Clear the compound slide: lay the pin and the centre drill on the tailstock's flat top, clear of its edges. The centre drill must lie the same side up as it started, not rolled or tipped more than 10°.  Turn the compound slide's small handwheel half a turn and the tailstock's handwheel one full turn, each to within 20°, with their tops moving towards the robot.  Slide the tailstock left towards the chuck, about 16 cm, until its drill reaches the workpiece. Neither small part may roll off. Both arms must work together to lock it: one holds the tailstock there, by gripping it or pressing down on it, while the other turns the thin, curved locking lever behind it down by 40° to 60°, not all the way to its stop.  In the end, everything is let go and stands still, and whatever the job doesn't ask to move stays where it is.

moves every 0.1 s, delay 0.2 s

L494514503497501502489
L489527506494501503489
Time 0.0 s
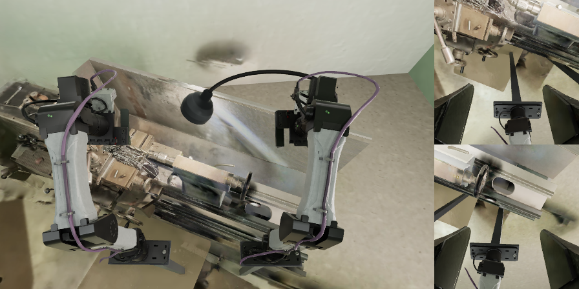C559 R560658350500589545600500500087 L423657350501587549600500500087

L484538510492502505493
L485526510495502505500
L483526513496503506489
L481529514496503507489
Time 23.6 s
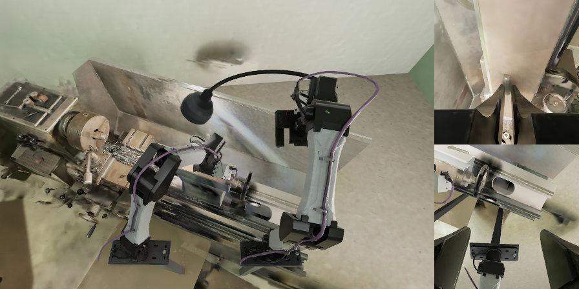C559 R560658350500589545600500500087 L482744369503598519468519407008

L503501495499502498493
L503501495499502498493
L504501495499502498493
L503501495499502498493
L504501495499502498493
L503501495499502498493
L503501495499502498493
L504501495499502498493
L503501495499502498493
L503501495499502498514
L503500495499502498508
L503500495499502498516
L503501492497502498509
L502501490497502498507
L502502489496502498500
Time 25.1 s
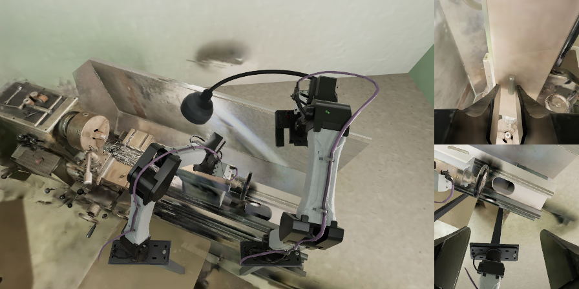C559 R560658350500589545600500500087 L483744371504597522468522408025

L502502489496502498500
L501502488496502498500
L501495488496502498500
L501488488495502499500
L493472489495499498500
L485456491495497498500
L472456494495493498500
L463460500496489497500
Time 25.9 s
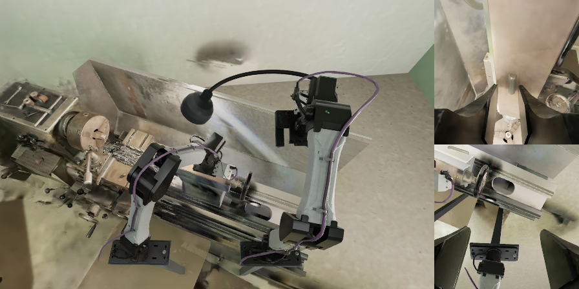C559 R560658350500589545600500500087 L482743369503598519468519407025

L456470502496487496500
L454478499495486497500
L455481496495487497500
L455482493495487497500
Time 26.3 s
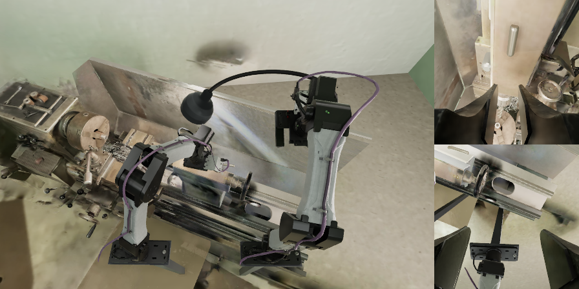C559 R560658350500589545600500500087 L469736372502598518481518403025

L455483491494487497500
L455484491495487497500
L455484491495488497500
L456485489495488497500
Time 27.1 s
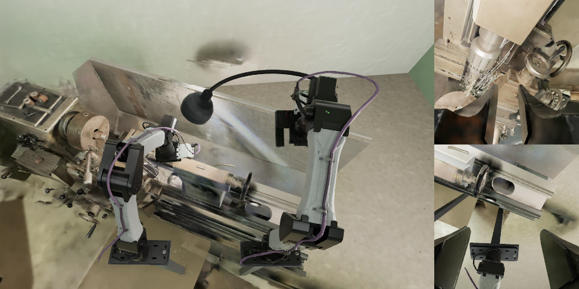C559 R560658350500589545600500500087 L438736374498599511513511401025

L459491485495489497500
L460493485495490497500
L461495485494490496500
L461497485494490496500
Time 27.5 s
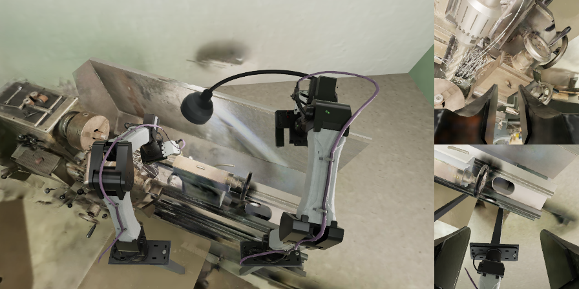C559 R560658350500589545600500500087 L423736372497600508527509404025

L461499486494490496500
L461501487494490496500
L462501488494490496500
L466507489494491496500
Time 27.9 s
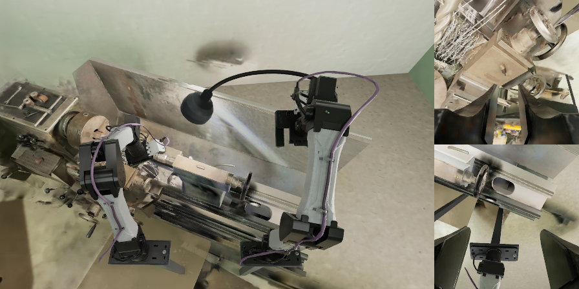C559 R560658350500589545600500500087 L408737369497600505541506409025

L469513490495492496500
L473517491495494496500
L483511494497497497500
L489510500
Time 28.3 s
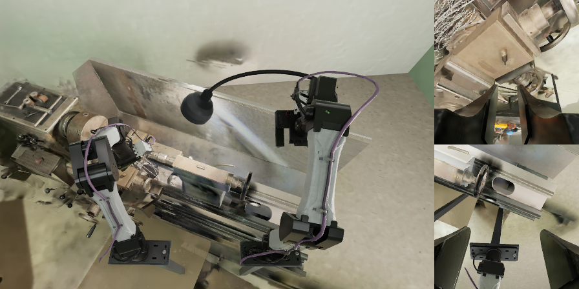C559 R560658350500589545600500500087 L395743366498600499551501414025

L493509504
L494512505
L494512505
L494509504
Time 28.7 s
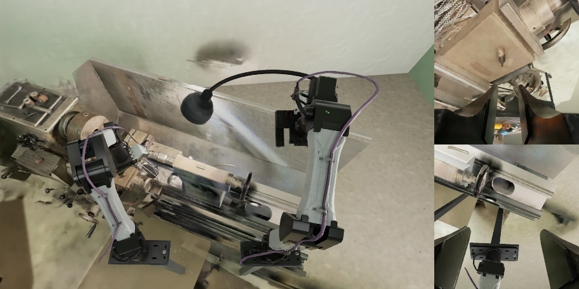C559 R560658350500589545600500500087 L393748365498600497552499415025

L495506504
L495504503
L496504503
L496505502
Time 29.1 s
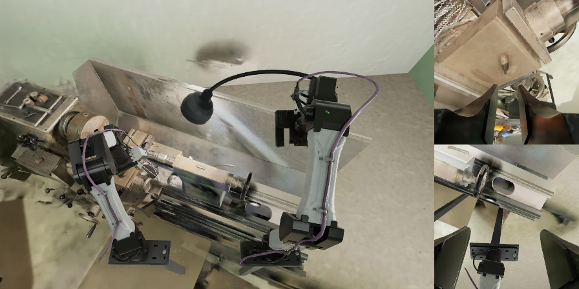C559 R560658350500589545600500500087 L391752365498600498552499415025

L496505502
L497502502
L498499502
L499496502
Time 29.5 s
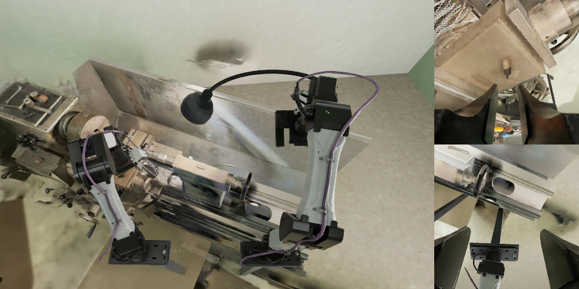C559 R560658350500589545600500500087 L390755365498600498552499415025

L500496501
L500496501
L501496502
L501496501
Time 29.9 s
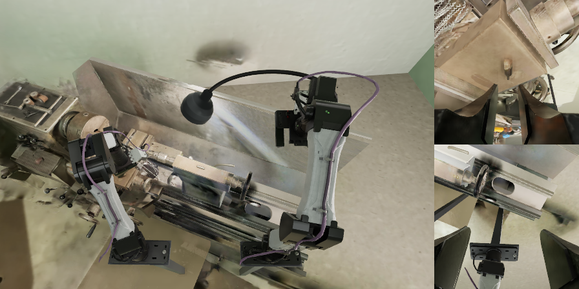C559 R560658350500589545600500500087 L390755365498600498552499414025

L501496502
L501496502
L501496501
L501496501
L501496502
L501496502
L501496502
L501496502
L501496501
L500496501
L500496501
L500496501
L500496501
L500496501
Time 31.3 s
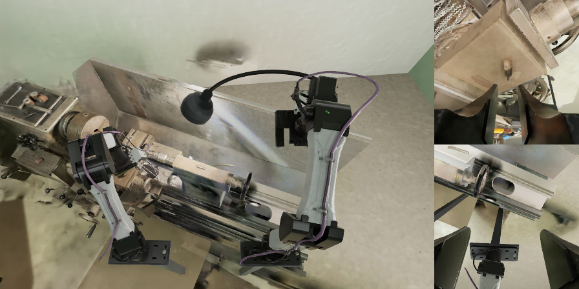C559 R560658350500589545600500500087 L390755365499600499551499414025

L500496501
L500496501
L500496501
L500496501
L500496500
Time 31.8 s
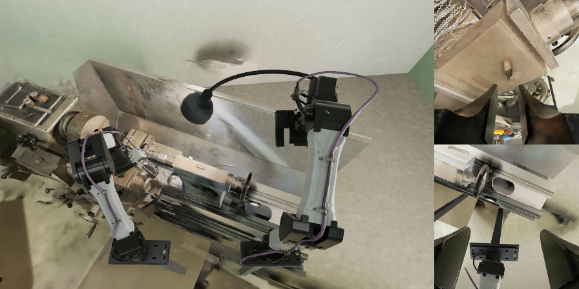C559 R560658350500589545600500500087 L390755366500600499551499414025

L500496500
L501497499
L501497499
L503502500
L504506501
L504506501
L504509501
L503513500
L503512500
L503515500
L504518499
L504518498
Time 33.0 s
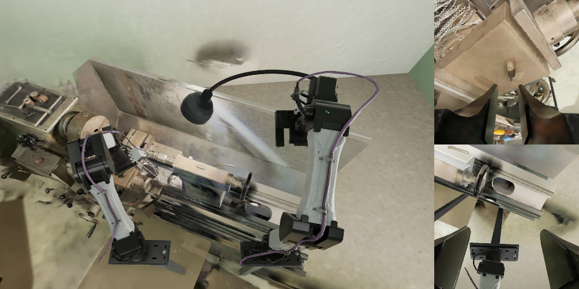C559 R560658350500589545600500500087 L389755366499600500551500414025

L504518498
L503518498
L504517497
L504516497
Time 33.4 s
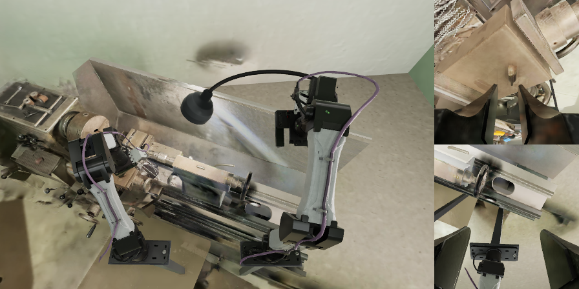C559 R560658350500589545600500500087 L389757367499600500551501414025

L504513496
L504512496
L505512496
L505512496
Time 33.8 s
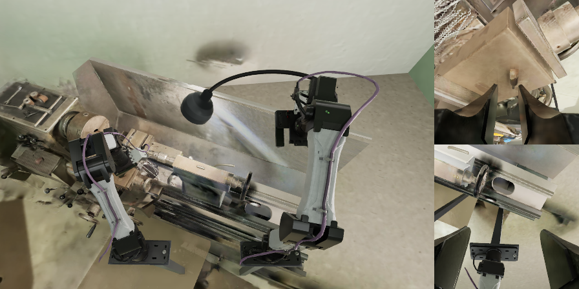C559 R560658350500589545600500500087 L389758367499600501551501414025

L504512495
L504512495
L505512495
L505512495
L505512495
L505512495
L505512495
L505512495
L504511495
L504507495
L504504496
L503502497
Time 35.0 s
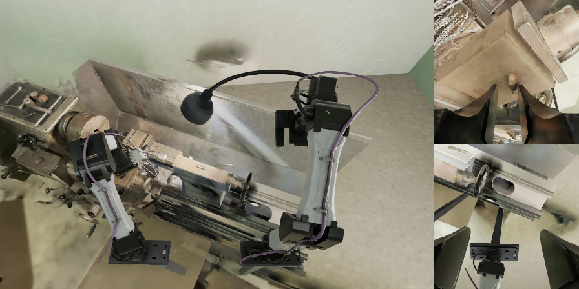C559 R560658350500589545600500500087 L389760367499600500551500414025

L503502497
L503502497
L503502497
L503502497
L503502497
L502502497
L502502497
L502502497
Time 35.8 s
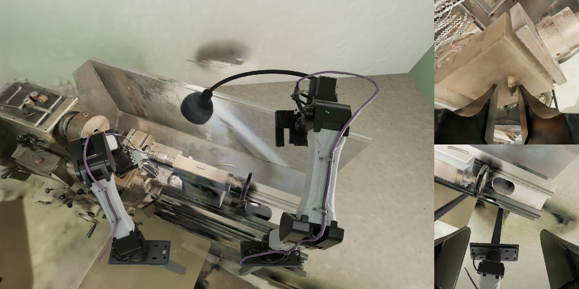C559 R560658350500589545600500500087 L390761367499600500551500414025

R498508498499507502500 L502502496
R496517496497515504500 L503502494
R495524494496522505500 L503502494499499499491
R495522494498525505500 L503502494499499499491
R495519495501527504493 L503502495499500499477
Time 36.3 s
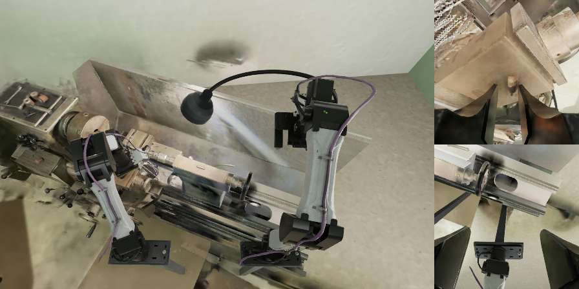C559 R559664348500592539600503491087 L390761366499600500552501414023

R496518495501528504493 L502501498499500499482
R496518496501529504494 L500501499500501499491
R496519497501529504500 L500501501501501499491
R497518497501527504500 L502486500501501499491
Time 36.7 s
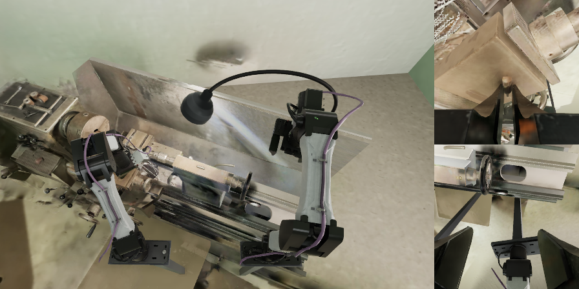C559 R557672345505594533594507467080 L391761365499600498553499415010

R497516497501525503500 L504472499
R498512498501522502500 L505462499
R498512498501520502495 L511449499501504499491
R498512497501519502495 L515440500502505500491
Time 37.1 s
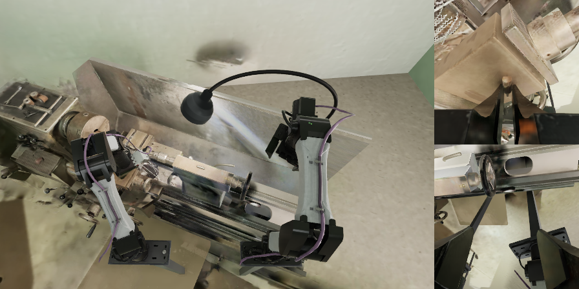C559 R555679344508596528583509446079 L392760364500600497552498415010

R498513496500519502500 L519437497501507500491
R498508497501515501500 L515451494499505500491
R498509497501515501500 L519457491498507499491
R498510496501515501500 L523459490497509499491
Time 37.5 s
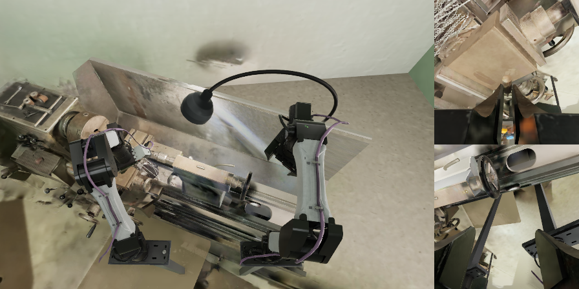C559 R554684343509597524573510432074 L397746367499600501547501412010

R498513494500517501500 L530453491498511500491
R499509496500514501500 L524457494500509500491
R499509496500514501495 L527465495500511500491
R499510496500515501495 L531475495499512500491
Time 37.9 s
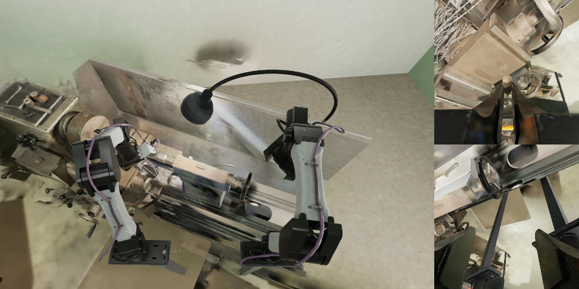C559 R553688341510597521563510423074 L406738366499600500539500408010

R498514494499517501500 L538479495498515500491
R499510495500514501500 L531479497499513500491
R498510496500514501500 L530478499501513500491
R498511495500515501500 L531479500501514500491
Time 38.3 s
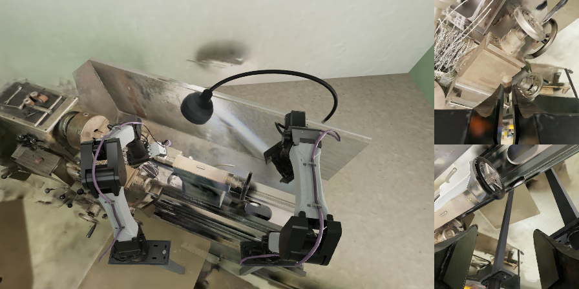C559 R552692340510598517552509415070 L418736367500600498526498404010

R497514494499516501500 L535480501501516500491
R498510494499513501500 L529481501501514500491
R498509495500514501495 L529481502501514500491
R498511495500515501495 L531481504501514500491
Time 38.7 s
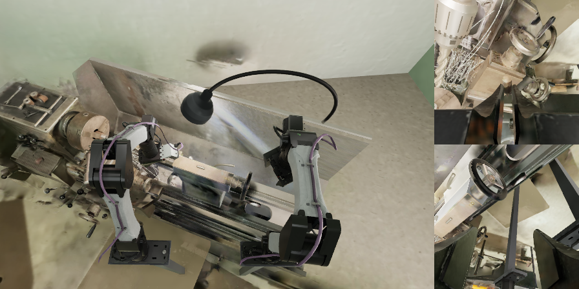C559 R551696339509599513540509409070 L429736368499600498513498401010

R497514493499517502500 L536482506501516500491
R498511494499513501500 L530482507502514500491
R498510495499514502500 L530483509502515500491
R497511495499515502500 L531486508501515500491
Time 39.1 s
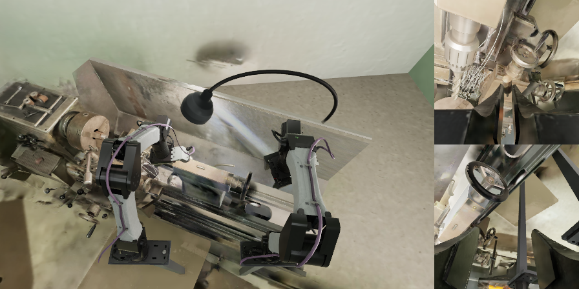C559 R550700338509599510528507404065 L441735369499600499500499400010

R496515493498516503500 L537487510500517500491
R496512493498513502500 L530489508499514500491
R495513494499514503495 L530492505498515501491
R494515495499515504495 L530493504498515501491
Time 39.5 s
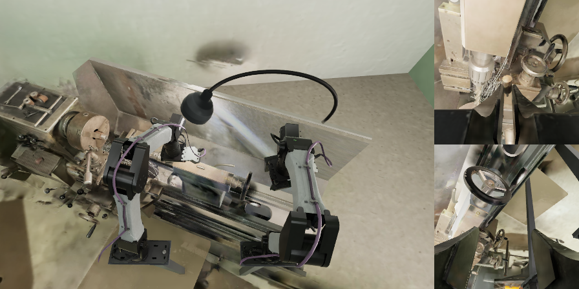C559 R550704338508599507515506401065 L452734372500600501486501401010

R493518493498517505500 L536493506499517501491
R492525492497521506500 L534503504499515501491
R490532492497524506500 L527513501499511501491
R489539492497523506500 L512515501499507501491
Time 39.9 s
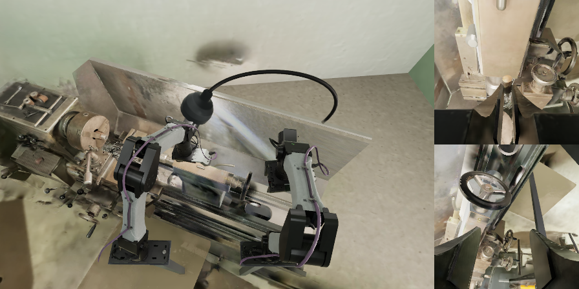C559 R549710336507600504501504400061 L464736373500600500472500404010

R489542495498521506500 L505513506501504500491
R489542498499519505500 L502508509503503499491
R490544500499514504495 L501508508503502499491
R490544501500509503495 L499509507
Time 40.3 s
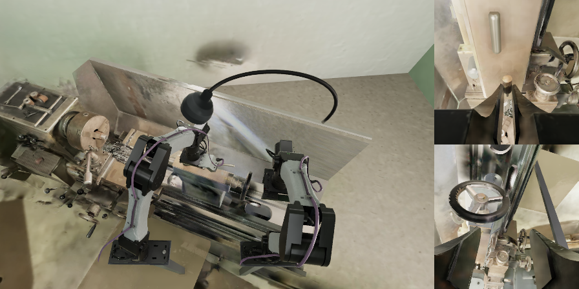C559 R546723333503600499480500402061 L468741372499600498468497405010

R491543502501506502500 L499509507
R493532503501504502500 L499506507
R494527503502503501500 L498502506
R494524503502502501500 L498501506
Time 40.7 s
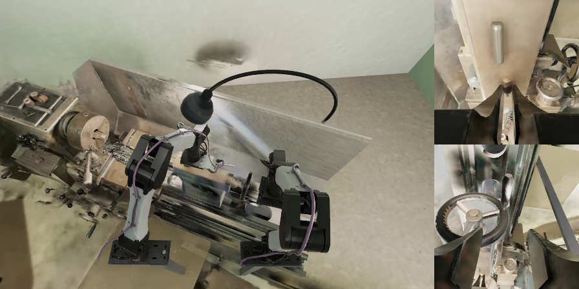C559 R544736332501600497474498404056 L468745372499600498468498405010

R493524498 L498501506
R494522497 L499501506
R495518497 L498501506
R496515496 L498501506
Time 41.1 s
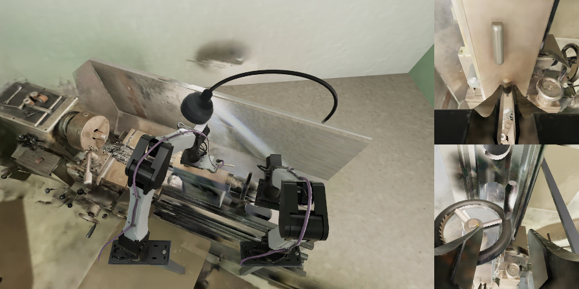C559 R543743333501600500473500404056 L468745372499600498468498405010

R495513494 L498501506
R495513493498501501500 L498501506
R495513492497501501500 L498501506
R496513491497501502500 L499501506
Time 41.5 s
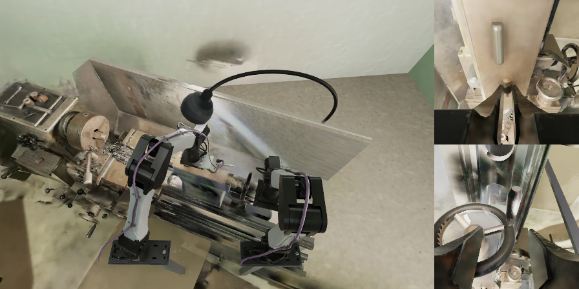C559 R543746334502600502473502404056 L468745372499600498468498405010

R496510491497501502500 L499501506
R496507491497501501500 L498501506
R497505491496501501500 L498501506
R497505489496501501500 L498501506
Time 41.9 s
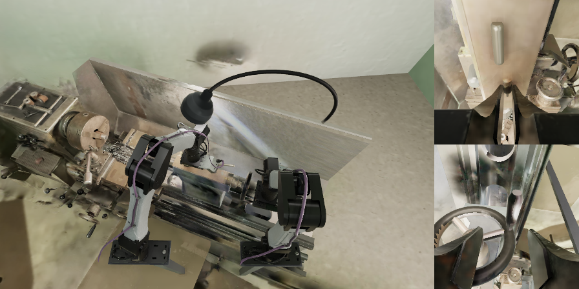C559 R543748335501600502473503404056 L468745372499600498468498405010

R497504489496501501500 L498501506
R497504489496501501500 L498501506
R497504489496501501500 L498501506
R497504489496501501500 L498501506
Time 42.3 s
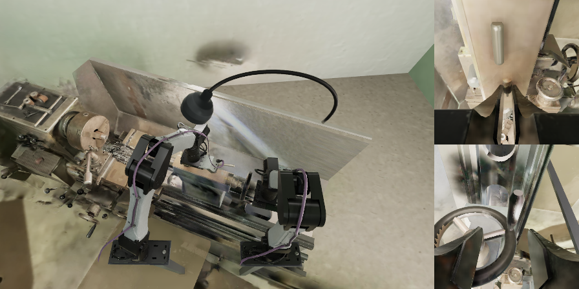C559 R543748335501600502472503404056 L468745372499600498468498405010

R497504489496501501500 L499501506
R497504489496501501500 L499501506
R497504489496501501500 L498501506
R497503490496500501500 L498501506
R498503492497500501500 L498501506
R498501494 L499501506
R499501494 L498501506
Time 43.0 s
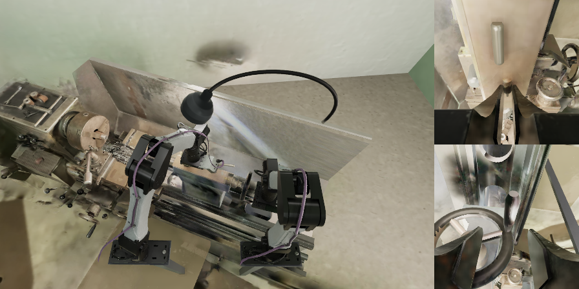C559 R542749334501600501472501404056 L468745372499600498468498405010

R499501495 L498501506
R499501495 L498501506
R499501496 L499501506
R499500496 L498501506
R499500496 L498501506
R499500496 L498501506
R499500496 L499501506
R499500496 L498501506
R499500496 L498501506
R499501496 L498501507
R499500496 L498501506
R500500497 L499501506
R500500497 L499501506
R500500497 L498501506
R500500497 L499501505502502500514
R500500497 L499500503502502500506
R500500497 L499500504502502500515
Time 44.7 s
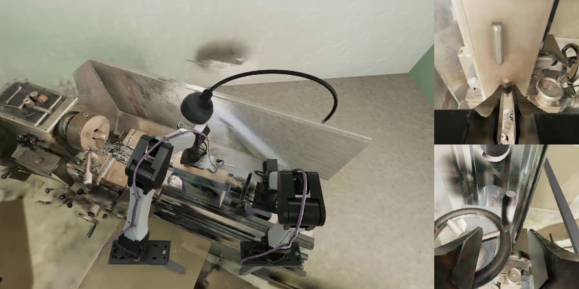C559 R542749333500600500472500404056 L468745372499600498468497405011

R500500497 L499501504501502499508
R500500497 L499501504501502499507
R500500498 L499500504
L499501504
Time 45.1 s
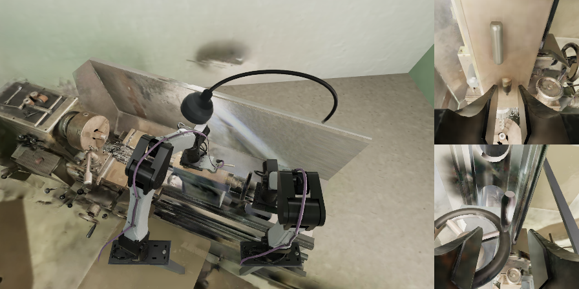C559 R542749333500600500472500404056 L467745372498600498468498405025

L499501504
L499493504
L500486504
L493474500503502499500
L487461495504501498500
L485458494504501498500
L478460492507501497511
L468470487507501497511
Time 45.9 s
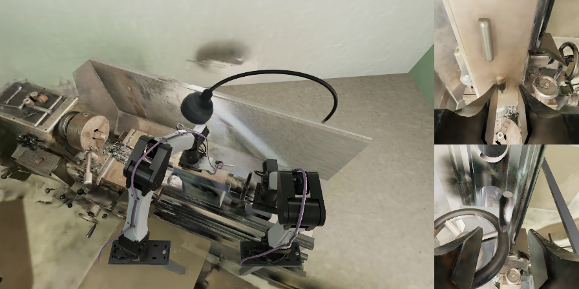C559 R542749332500600499472499404056 L466741369499600499468498405025

L460479480507500497507
L462481486511500495509
L467481493514501494509
L469481495515502494505
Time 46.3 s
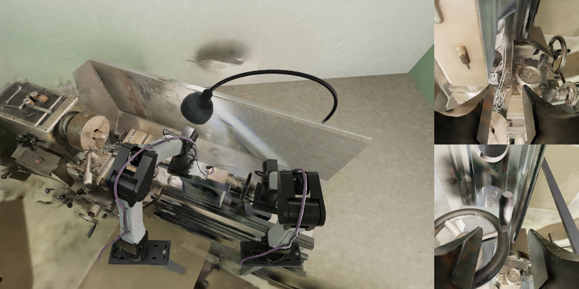C559 R542749332500600499472499404056 L454738358499600499471499404039

L469482497516502494508
L468484496515502494508
L468485496515502494505
L470493498517503494506
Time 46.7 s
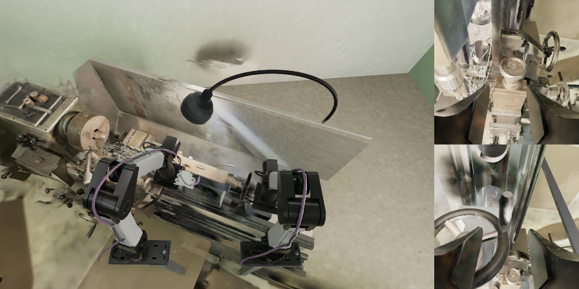C559 R542749332500600499472499404056 L442737349502600506475507404051

L471502499518504494506
L473507501518504495500
L480514511519505495500
L487519521521505495500
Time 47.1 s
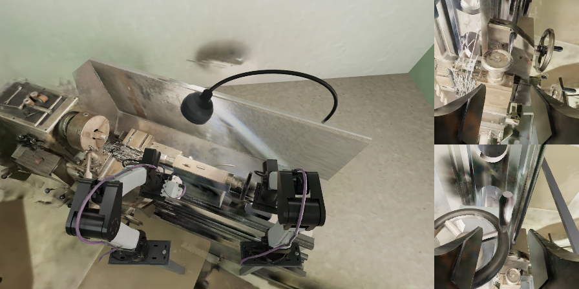C559 R542749332500600499472499404056 L431742339507599513478514403057

L490523527523506495500
L491527528522505496500
L491527531523505497500
L491525536525505497500
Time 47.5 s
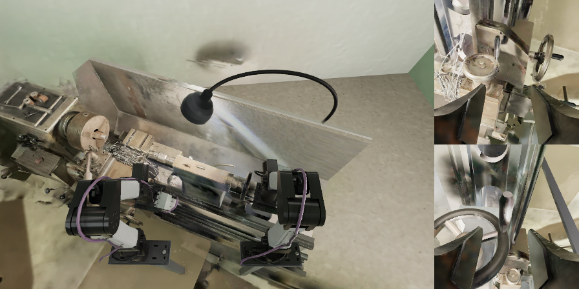C559 R542749332500600499472499404056 L427754335512597520480522405057

R500511500 L493523544525504498500
R500519500 L495518549524504499500
R500525501 L497511552523504500500
R500519506503500500500 L496501550521504501500
